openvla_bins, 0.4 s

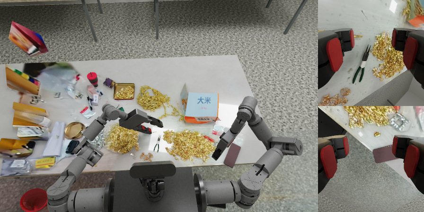R 410 295 1283, 2 57 82, 72 -58 38, 106. L -34 171 1482, 62 34 70, 77 -44 -47, 101. Camera 1380, 0 -56 -83

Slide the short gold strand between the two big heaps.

128 128 128 128 128 128 255 129 142 119 128 133 133 255
